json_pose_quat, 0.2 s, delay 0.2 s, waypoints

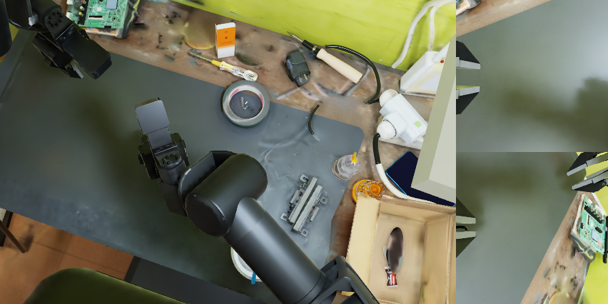R 343 210 70, 45 54 -71, 69 -71 -10, 9. L 419 402 105, -1 -1 -100, -95 31 0, 20. Camera 157 -23 873, 25 10 -96, 36 -93 0
{"right": {"position": [0.343, 0.210, 0.070], "rotation": [0.183, -0.865, -0.331, -0.331], "gripper": 0.009}, "left": {"position": [0.419, 0.402, 0.105], "rotation": [0.004, 0.588, -0.809, 0.001], "gripper": 0.020}}

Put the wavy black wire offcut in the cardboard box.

{"right": {"position": [0.340, 0.198, 0.076], "rotation": [0.184, -0.865, -0.329, -0.331], "gripper": 0.000}, "left": {"position": [0.418, 0.403, 0.105], "rotation": [0.001, 0.587, -0.809, 0.003], "gripper": 0.021}}
